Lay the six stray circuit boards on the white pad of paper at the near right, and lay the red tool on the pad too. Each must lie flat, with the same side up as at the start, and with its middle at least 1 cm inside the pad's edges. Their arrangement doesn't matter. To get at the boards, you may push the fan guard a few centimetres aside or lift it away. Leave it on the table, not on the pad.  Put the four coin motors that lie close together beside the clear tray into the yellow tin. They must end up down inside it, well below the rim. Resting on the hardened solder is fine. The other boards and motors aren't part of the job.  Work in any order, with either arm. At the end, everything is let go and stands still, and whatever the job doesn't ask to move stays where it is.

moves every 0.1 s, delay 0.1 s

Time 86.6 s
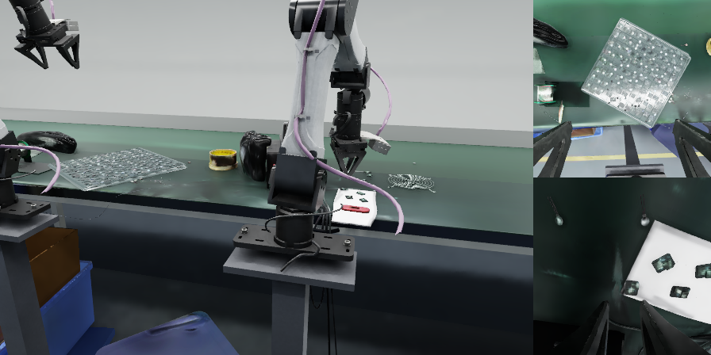C519 R555577476504600508507508401027 L374514505514589544596498474090

R495513497496502502500
R495512497496501502500
R495512497496501502500
R495512497496501502500
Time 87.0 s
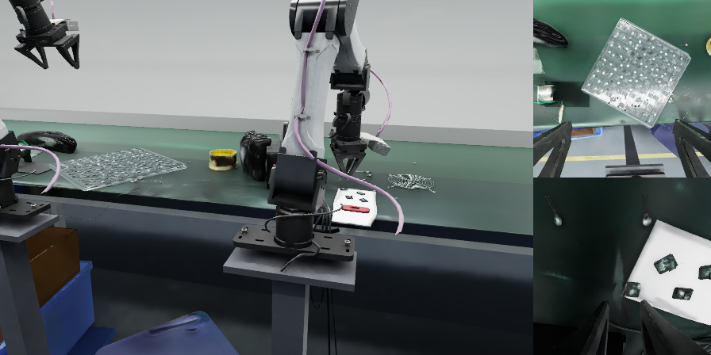C519 R555577476504600508506507400027 L374514505514589544596498474090

R496509497497501501500
R497505498
R499502498
R500501498
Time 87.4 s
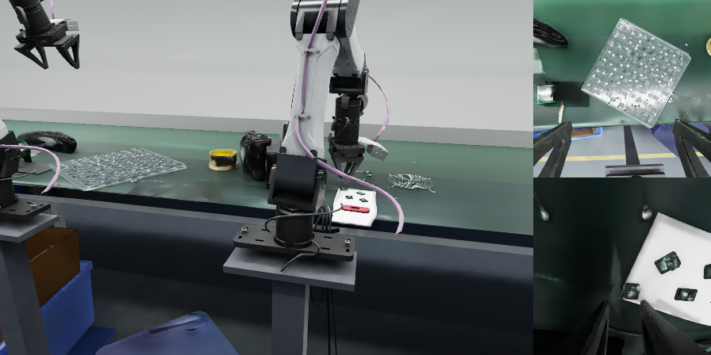C519 R553580476503600506506506400027 L374514505514589544596498474090

R500501498
hold
hold
hold
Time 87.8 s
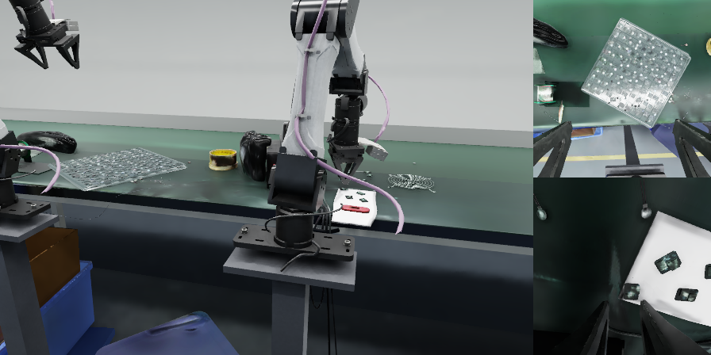C519 R553580476503600505505505400027 L374514505514589544596498474090

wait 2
R503502499499502501500
R504504498498505501500
R504507497497504502500
R503508497497504502500
R503505498498502501500
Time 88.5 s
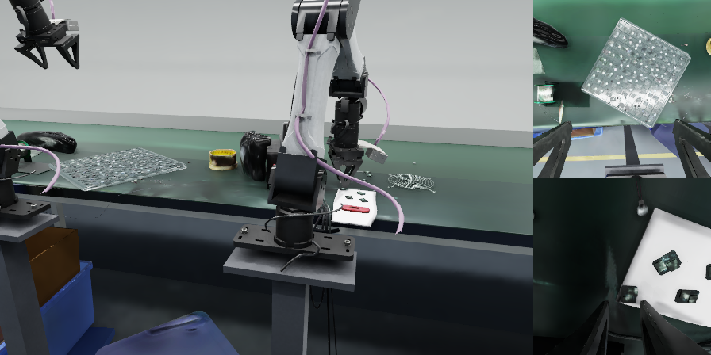C519 R553582475502600503504503400027 L374514505514589544596498474090

R502504499498502501500
R502505499498502501500
R502506498498501501500
R503506498497501502500
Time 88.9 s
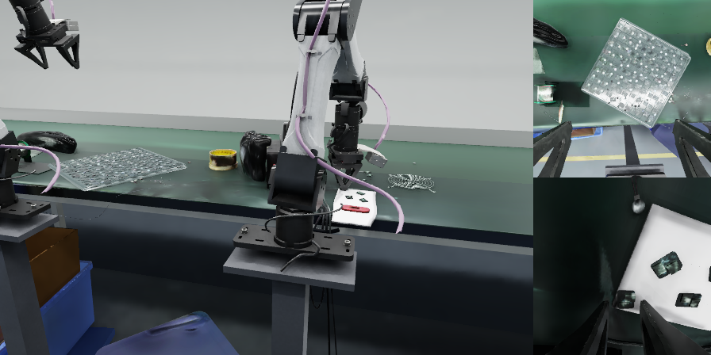C519 R553584475501600501503501400027 L374514505514589544596498474090

R503506498497501501500
R502506498
R500500500500500500500
R500500500
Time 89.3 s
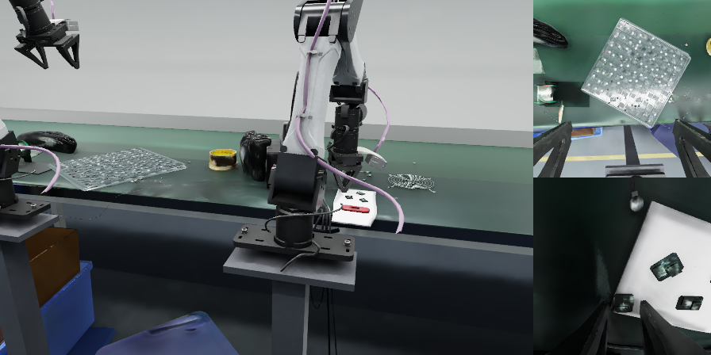C519 R553585474500600500503500400027 L374514505514589544596498474090

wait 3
R501500500500500500495
R501500500500500500495
R501500500500500500490
R500500499500500500490
R500500499500500500490
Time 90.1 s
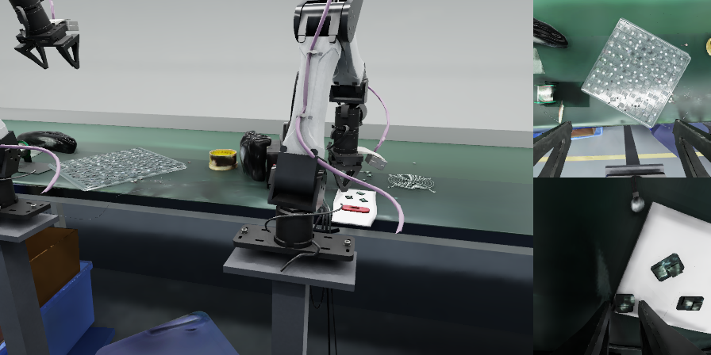C519 R553585474501600500503500400023 L374514505514589544596498474090

R500501498499500500490
R500501498499500501490
R499501498499500501495
R499501497499500501495
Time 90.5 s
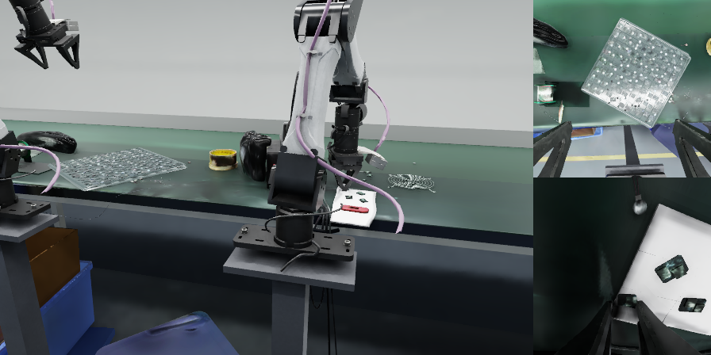C519 R553585475501600501503501400020 L374514505514589544596498474090

R499501497499500501495
R499501497499500501505
R499501497
R499501497
R498500498
R498501498
R498501498
R499501497
R498501498
R498500498
R498500498
R498501498
R498500498
R499500498
R499500498
R499500498
R499500498
R499500498
R499500498
R499500498
R499500498
R499500498
R499500498
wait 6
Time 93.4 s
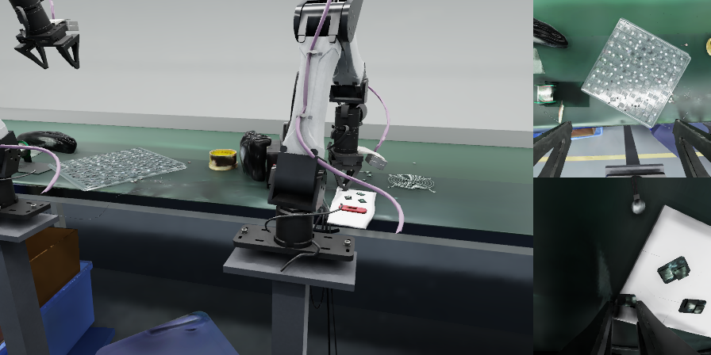C519 R553585474501600500503500400019 L374514505514589544596498474090

hold
hold
hold
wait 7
R501500502
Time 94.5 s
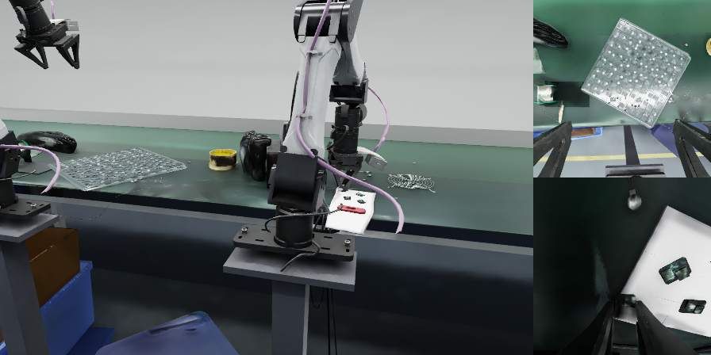C519 R552585474500600499503499400018 L374514505514589544596498474090

R501500502501500499505
R502500502
R502500502
R502500502
R502500502
R502500502
R502500503501499499500
R502500504501498499500
R502500505501496499500
R502499505501495499500
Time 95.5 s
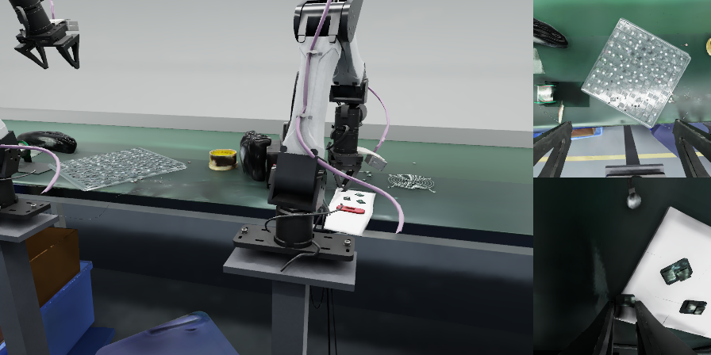C519 R552585474500600499503499400018 L374514505514589544596498474090

R502499506501494499500
R502499507501494499500
R502499508501494499500
R502499509501493499500
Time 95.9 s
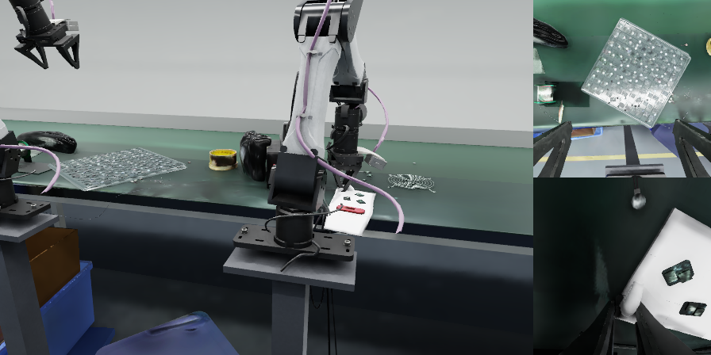C519 R552585474500600499506499400017 L374514505514589544596498474090

R503499509501494499505
R503499510501494499500
R503499509501495499500
R503499509501496499500
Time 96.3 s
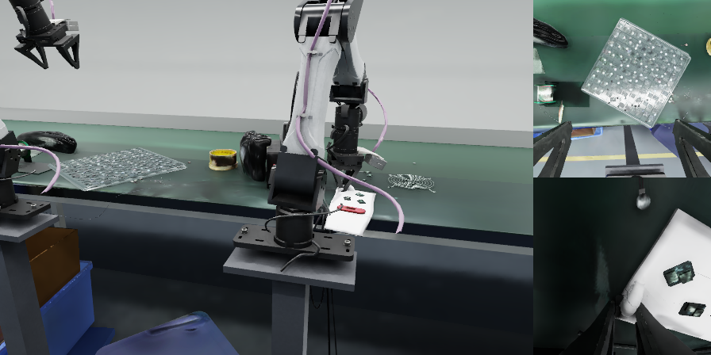C519 R552585474499600498509498400017 L374514505514589544596498474090

R503498509502497499500
R503499509502497499500
R503499509502497499500
R503499509502498498500
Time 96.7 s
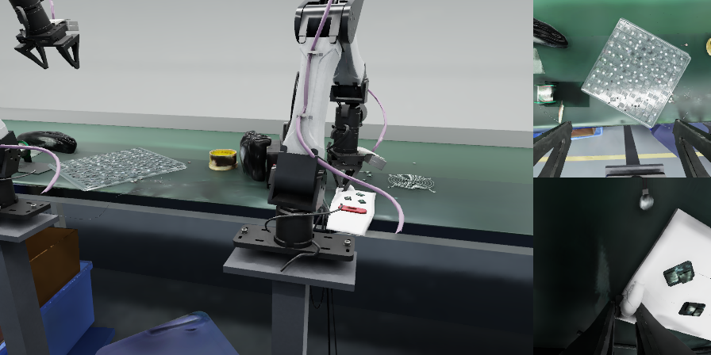C519 R552585474499600497511497401017 L374514505514589544596498474090

R503498509503499498500
R502499508503500498500
R502499507503500498500
R502499507503500498500
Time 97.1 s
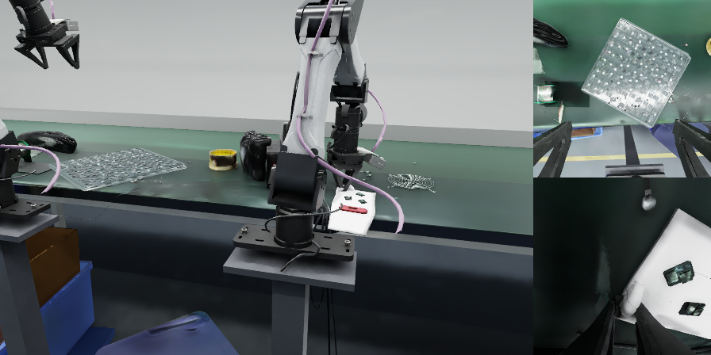C519 R552585474499600496512496401017 L374514505514589544596498474090

R502499507503500499500
R502499507503500499500
R502499507503500499500
R502499507503500499500
R502499507503500499500
R502499507503500499500
R502498507503499499500
R502496507503498499500
R502495507503497499500
R502494507503497499500
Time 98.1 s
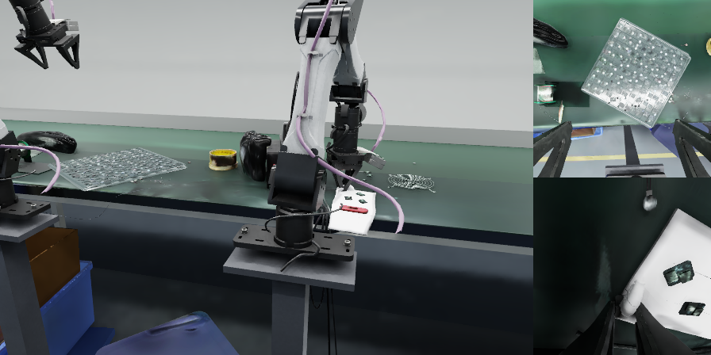C519 R552585474500600496514496401017 L374514505514589544596498474090

R502494507503497499500
R502495506503498500500
R500495499
R497497491497500502500
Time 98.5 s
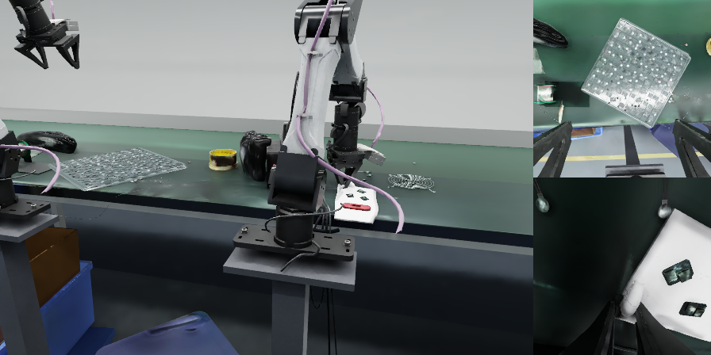C519 R554584479503600504517503401017 L374514505514589544596498474090

R496497488495501503500
R496497488495501503500
R497497489495501502500
R497499489496501502500
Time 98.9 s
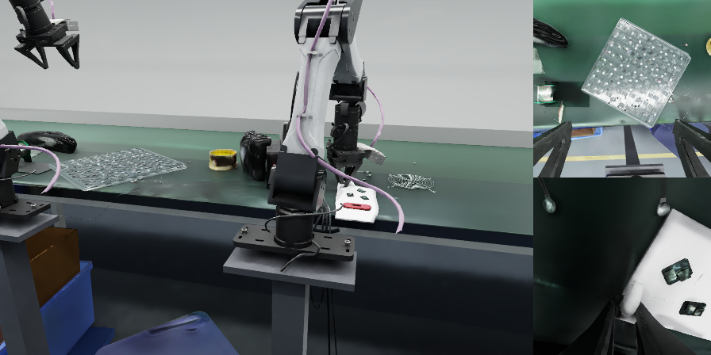C519 R554584479502600503517502401017 L374514505514589544596498474090

R498499491497501501500
R499499494
R499499496
R500499498
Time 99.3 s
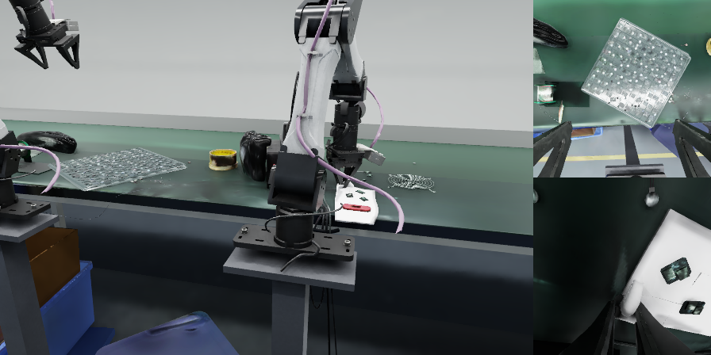C519 R553584477500600499517499401017 L374514505514589544596498474090

hold
hold
hold
R500499499500500500514
R500499499500500500514
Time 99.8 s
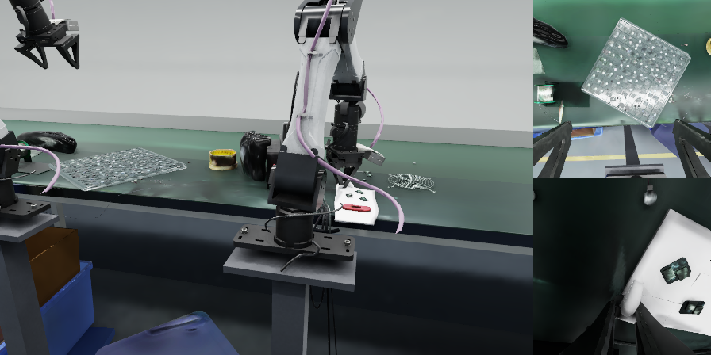C519 R553584477500600499517499401019 L374514505514589544596498474090

R500500499500500500510
hold
hold
hold
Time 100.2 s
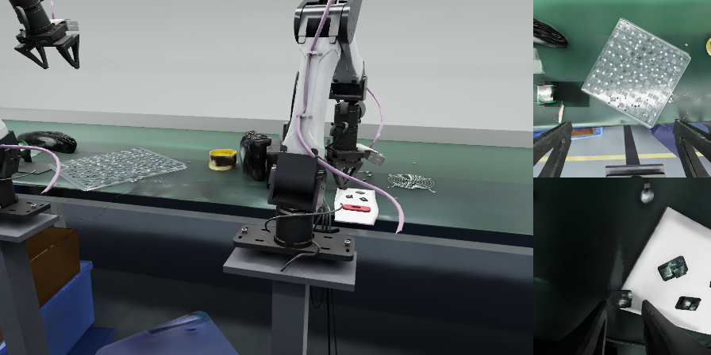C519 R552584476500600499517499401030 L374514505514589544596498474090

hold
hold
hold
hold
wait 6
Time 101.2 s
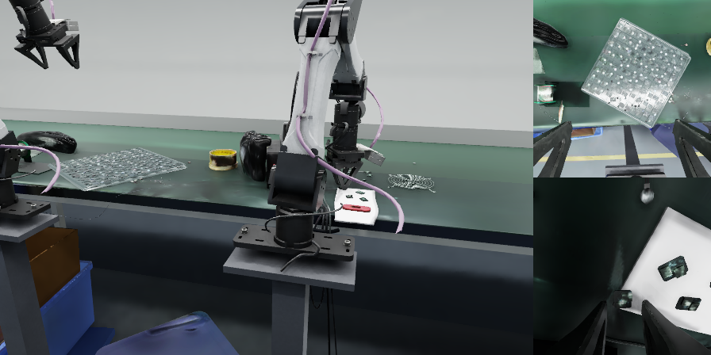C519 R552584476500600499517499401030 L374514505514589544596498474090

hold
hold
hold
hold
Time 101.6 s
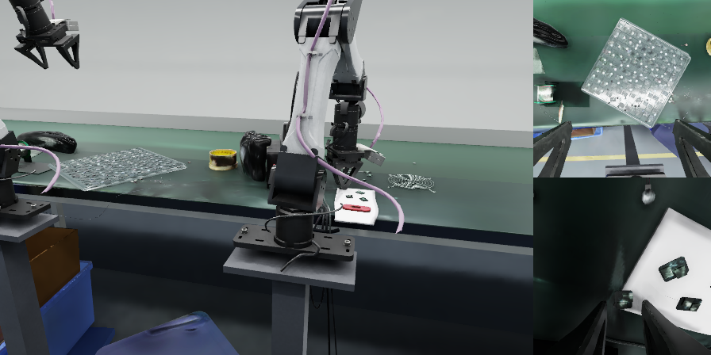C519 R552584476500600499517499401030 L374514505514589544596498474090

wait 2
R503500502502501500500
R506500503504502501500
R508500504505503501500
R506499503504503501500
R503499503503501501500
R500499502
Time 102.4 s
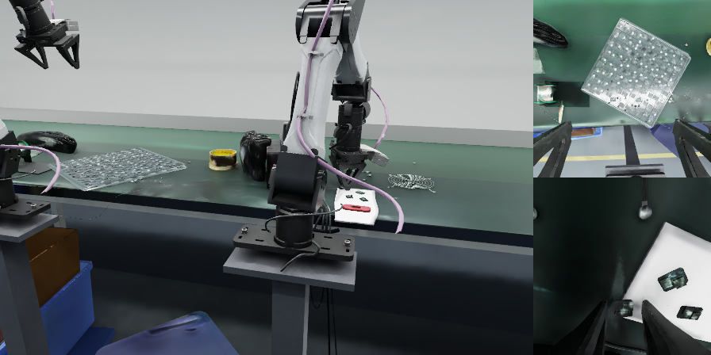C519 R555584477500600502514502401030 L374514505514589544596498474090

R499501500
R499503499500500502500
R499505498499500502500
R499506498
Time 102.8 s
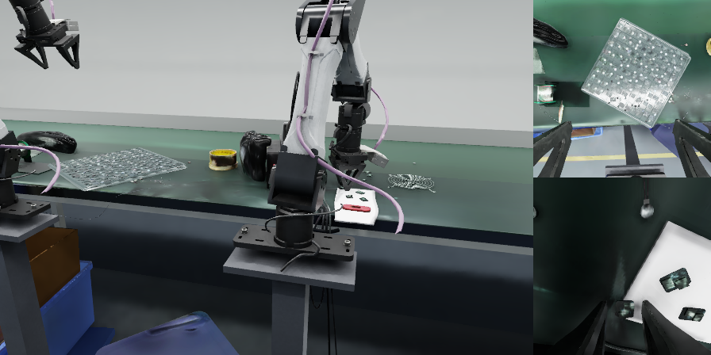C519 R554585477500600503514503401030 L374514505514589544596498474090

R498509498497500502500
R498511497497500502500
R497513496496500503500
R497516495495500503500
R497515495495500503500
R497515495495500503500
R500500500500500500500
hold
R500500500
hold
R500500500500500500495
R500500500500500500495
R500500500500500500490
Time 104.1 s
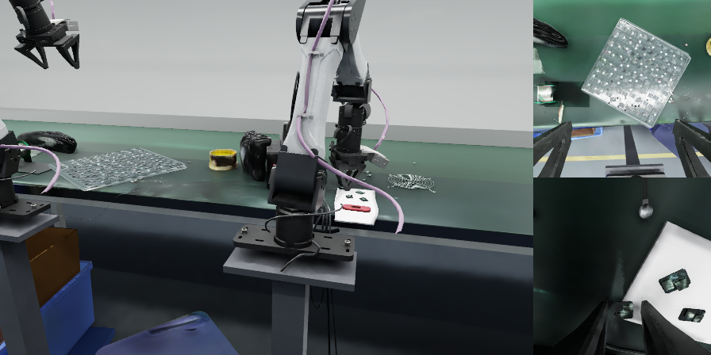C519 R554585477499600502514502401026 L374514505514589544596498474090

R500500501500500500490
R500500502501500500490
R500500502501500500491
R500500501500500500492
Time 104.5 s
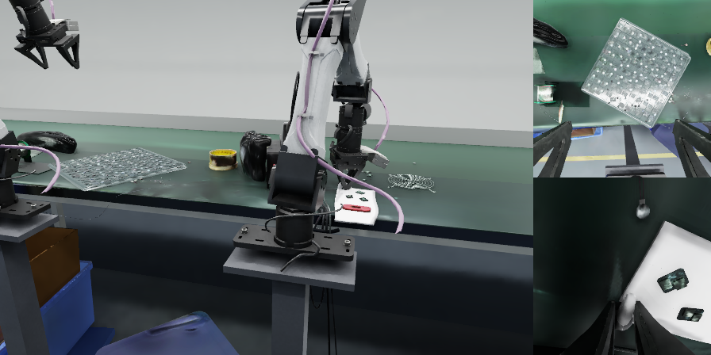C519 R555585476499600502514502401015 L374514505514589544596498474090

R500500500500500500493
R500500500500500500495
R500500500500500500495
R500500500500500500505
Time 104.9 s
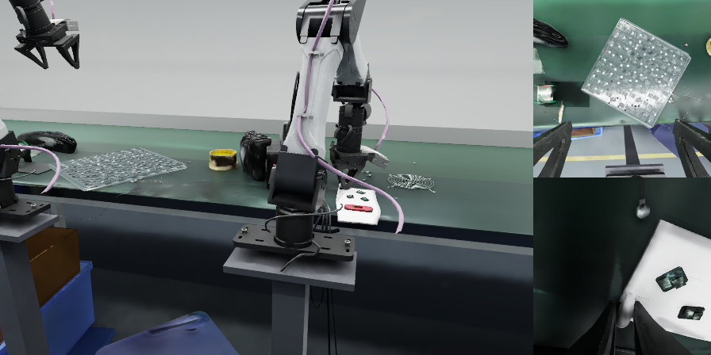C519 R555585476499600502514502401014 L374514505514589544596498474090

hold
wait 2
R501492503502500499500
R502484505505500498500
R504482502506500498500
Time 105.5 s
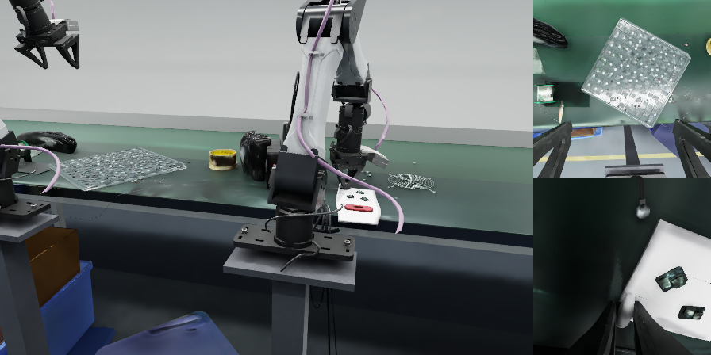C519 R555584477500600503514503401014 L374514505514589544596498474090

R505483497505500498500
R503493491
R502501488
R501504488
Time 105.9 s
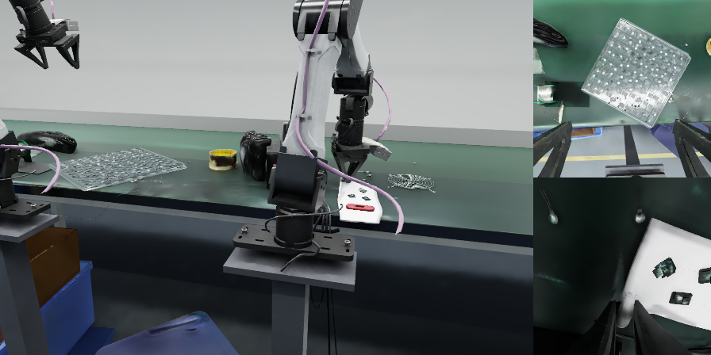C519 R556580476501600508513508401014 L374514505514589544596498474090

R501505491498499500500
R500505493497499501500
R500506494497499501500
R500508494496499501500
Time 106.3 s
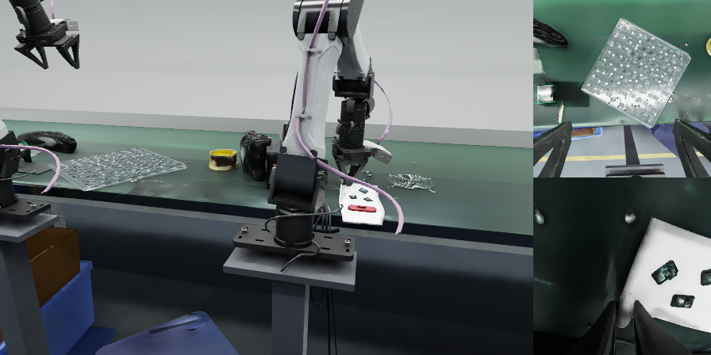C519 R556581475501600508513507401014 L374514505514589544596498474090

R499509493496499501500
R499509493496499501500
R499509493496499501500
R499509493496499501500
R499509493496499501500
R499509493496499501500
R500506494497499501500
R500503496
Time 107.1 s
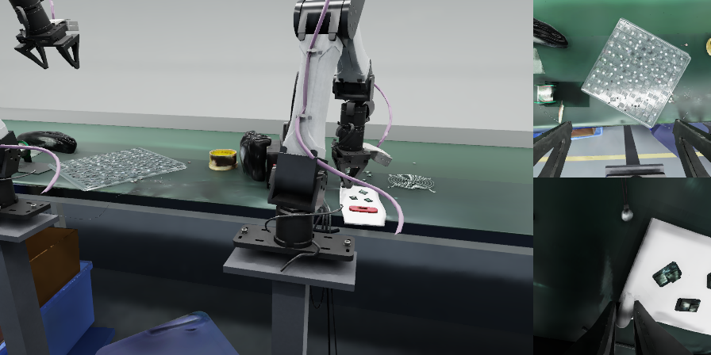C519 R555583474500600505514505401014 L374514505514589544596498474090

R501500498
hold
hold
R499500500498502500500
R498500502498503500500
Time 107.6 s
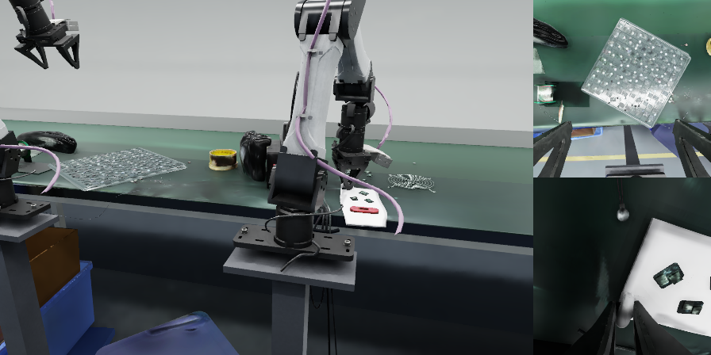C519 R555584473500600505514505401014 L374514505514589544596498474090

R498500504497505500500
R499498507498507500500
R499496511499508500500
R498496512499508499500
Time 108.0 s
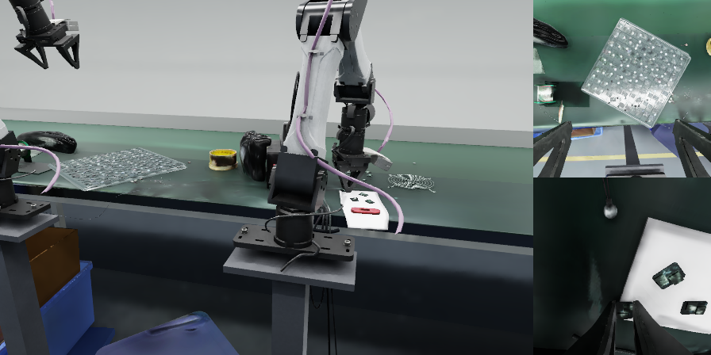C519 R555585472498600500510500400014 L374514505514589544596498474090

R498495513499507499500
R497495513500506499500
R497496513502504499500
R497496513503503499500
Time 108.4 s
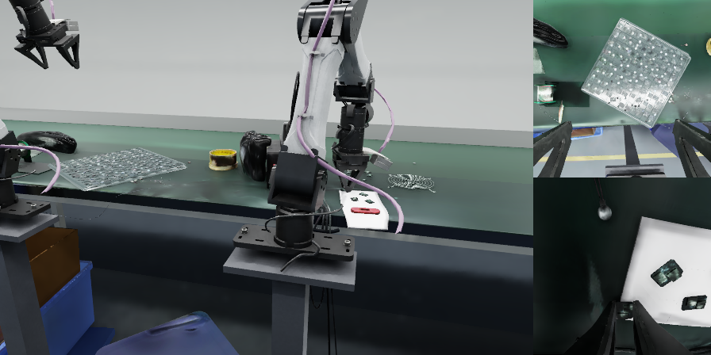C519 R555585472498600496505496400014 L374514505514589544596498474090

R497496513503502499500
R498496512503501500500
R498496512503501500500
R498496512504501500500
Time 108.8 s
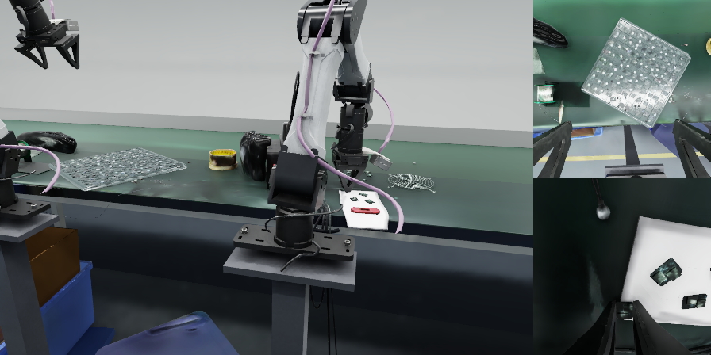C519 R555585473499600496504496400014 L374514505514589544596498474090

R498496511504501500500
R498497508503501500500
R499497507
R500498505
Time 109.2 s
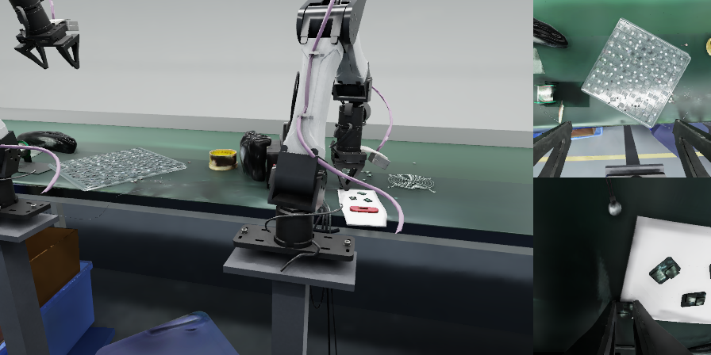C519 R554584475499600498503498400014 L374514505514589544596498474090

R500499503
hold
hold
hold
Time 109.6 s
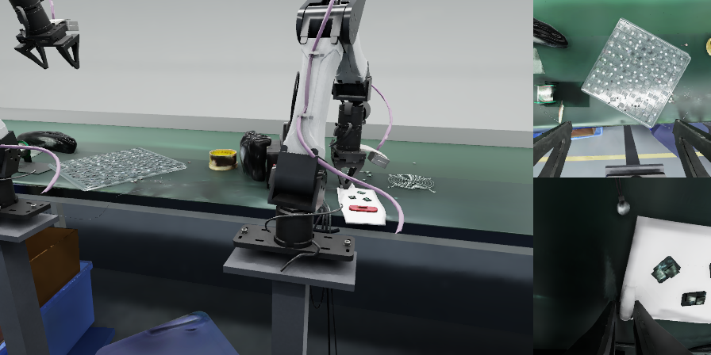C519 R554584476499600499503499400014 L374514505514589544596498474090

hold
R500500499500500500517
R501500499500500500517
R500500499500500500511
hold
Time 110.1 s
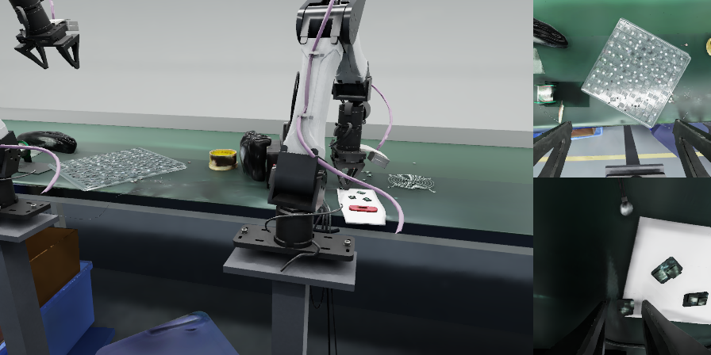C519 R554584476499600500503500400030 L374514505514589544596498474090

R500500498
R500500498
R500500498
R500500498
R500500498
R500500498
R500500498
R500500498
R500500498
R500500498
R500500498
R500500498
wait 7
R501495502501500499500
R501490503503500498500
R499490510504496498494
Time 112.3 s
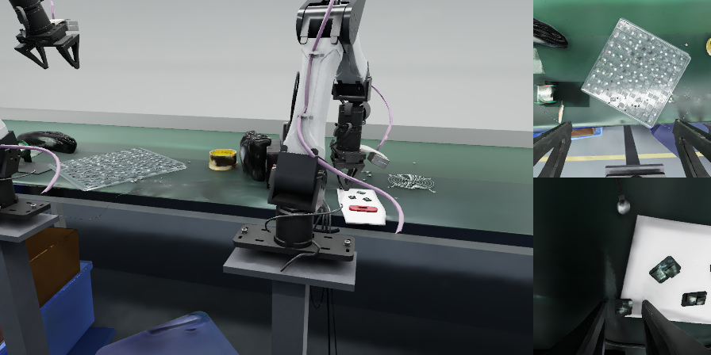C519 R554584476499600499503499400030 L374514505514589544596498474090

R497490516504493498494
R497493516503493498500
R495496519502491498485
R495499519501491499485
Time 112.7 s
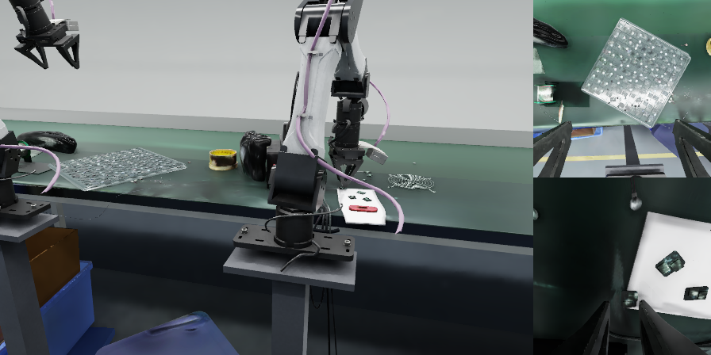C519 R553581478500600502507502400018 L374514505514589544596498474090

R495501517500491499492
R496504514499492500500
R497507508498494500500
R498508505498496500500
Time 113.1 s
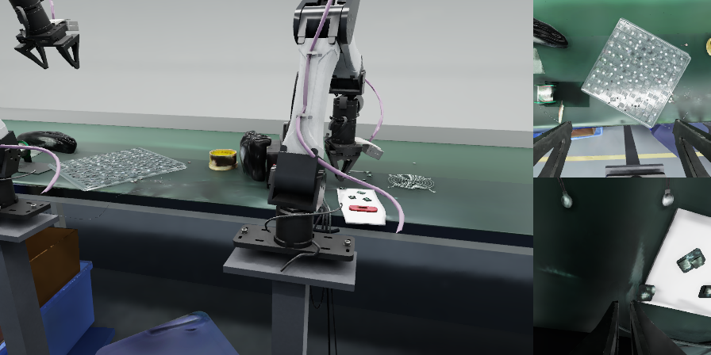C519 R552581481500600502514502401010 L374514505514589544596498474090

R499509504498497500500
R499511504498498501500
R498512504498498501500
R498511504498498501500
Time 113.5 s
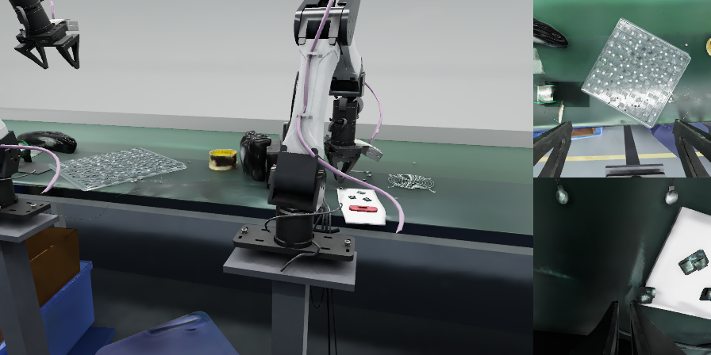C519 R552583481499600500514500401010 L374514505514589544596498474090

R499508505
R499507505
R499506505
R499506505
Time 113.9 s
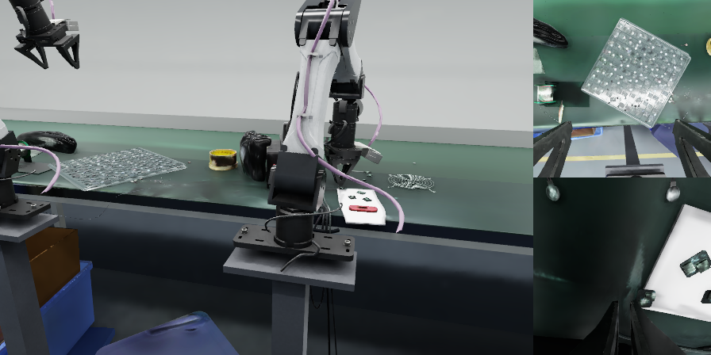C519 R552583480499600500515500401010 L374514505514589544596498474090

R499506505
R499506505
R499504506
R500501506
R501499506
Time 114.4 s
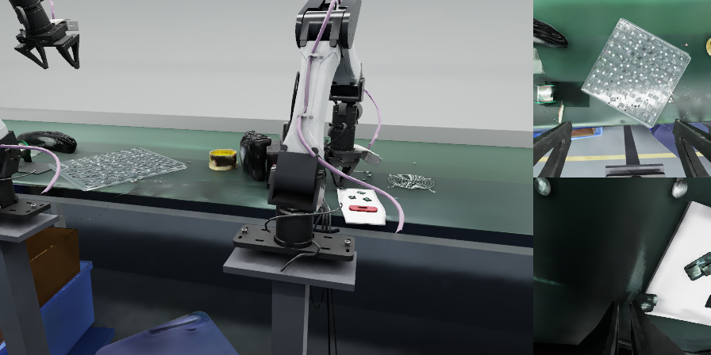C519 R551585481498600498516498401010 L374514505514589544596498474090

R501499504
hold
hold
hold
